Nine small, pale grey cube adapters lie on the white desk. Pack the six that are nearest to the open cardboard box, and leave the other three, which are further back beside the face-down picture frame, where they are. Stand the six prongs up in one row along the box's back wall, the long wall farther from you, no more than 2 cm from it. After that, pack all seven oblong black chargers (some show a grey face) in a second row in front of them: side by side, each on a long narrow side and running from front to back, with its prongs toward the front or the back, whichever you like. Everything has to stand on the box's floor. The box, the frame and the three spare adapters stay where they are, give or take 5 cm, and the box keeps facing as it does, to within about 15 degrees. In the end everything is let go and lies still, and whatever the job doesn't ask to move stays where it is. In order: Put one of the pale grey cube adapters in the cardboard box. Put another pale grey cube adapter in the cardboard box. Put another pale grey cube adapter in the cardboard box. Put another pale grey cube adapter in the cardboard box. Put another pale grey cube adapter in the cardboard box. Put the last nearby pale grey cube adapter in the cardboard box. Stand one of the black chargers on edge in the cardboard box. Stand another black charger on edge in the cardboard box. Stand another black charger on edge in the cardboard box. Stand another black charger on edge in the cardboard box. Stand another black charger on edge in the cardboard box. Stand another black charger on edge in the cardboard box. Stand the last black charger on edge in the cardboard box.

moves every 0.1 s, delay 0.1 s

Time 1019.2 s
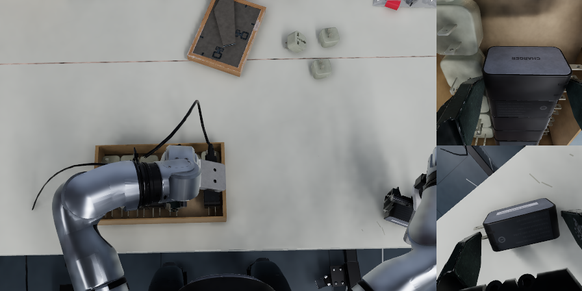C572 R588721286498599486406503535079e571656268 L478721301486599503500503400066e454656282

hold
hold
R500500500500500500477 L500500500500500500514
R500500500500500500477 L500500500500500500507
R500500500500500500487
R500500500500500500491
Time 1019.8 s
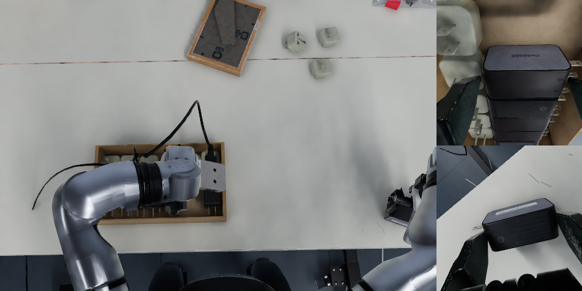C572 R588721286498599486406502535066e571656268 L478721301486599503500503400074e454656282

R500500500500500500491
R500500500500500500491
hold
R499491501
R498482502501501501490
R488478507505502503490
R480481510509503505490
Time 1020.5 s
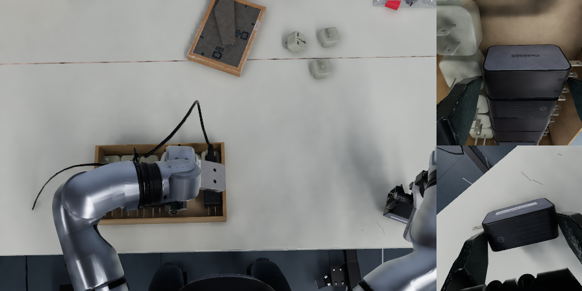C572 R587717287497599489406501535066e571654267 L478721301486599503500503400073e454656282

R467487518514504509490 L500499500
R460491524517503511490
R458493527518504511490 L500497500
R457492528519504511490 L500495500
R456491529519504512490 L499492500
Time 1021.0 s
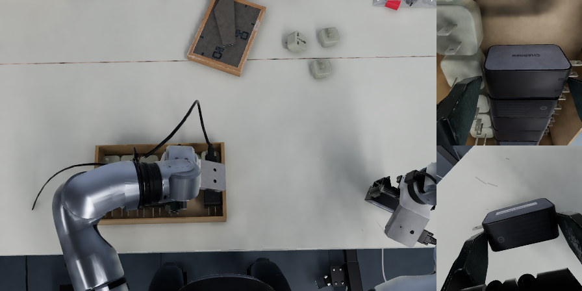C572 R575713293486599508410484540066e575650259 L478721301486599503500503400073e454655282

R456490529520503512490 L499490499
R456490529520503511490 L496489499
R457489529520504511490 L493488498
R457488529520504511490 L488488498
R458488528520504511490 L486487499
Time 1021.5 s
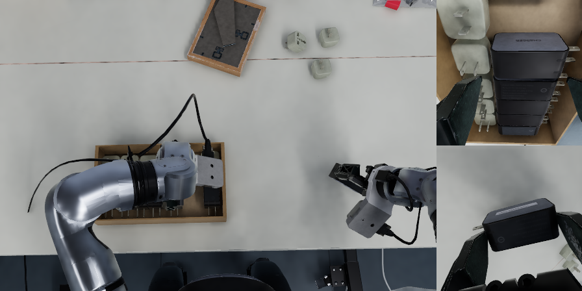C572 R559712302474590533416461539066e577649254 L476716302486599504501504400073e452652280

R458487528520505511490 L483490500
R458486528520505512490 L480493500
R457484528520505512490 L478496500
R457483526518506512490 L478497500
R457483523515508511490 L478498500
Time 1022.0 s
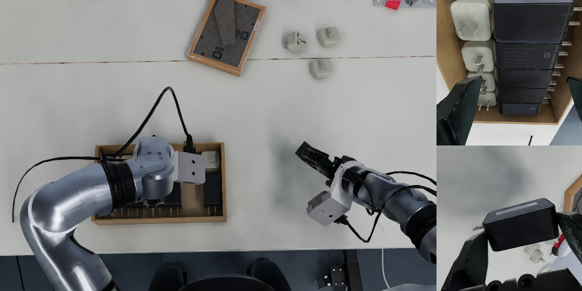C572 R543710311466576556425442533066e577651256 L468712302486599504501504400073e446647276

R457482521513509510490 L478498500
R458482516508511509490 L478497501
R458482512504513509490 L478497501
R458482507498515508490 L478497501
R459482503493516508490e479510528 L477498501
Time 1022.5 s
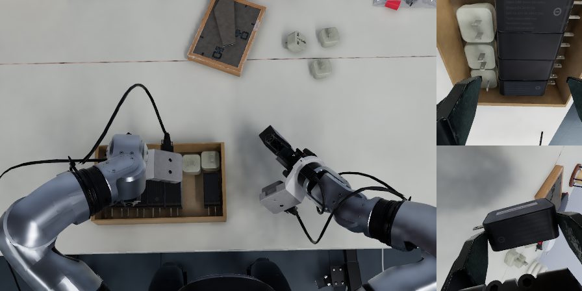C572 R525707316467566567438431538066e572654266 L459710302486599504501504400073e440646271

R463482499489517507490e477508526 L477497501
R465481497488516507490 L477497501
R468481494486515506490 L477497501
R473483492485515505490 L478497501
R475483491484514505490 L477497502
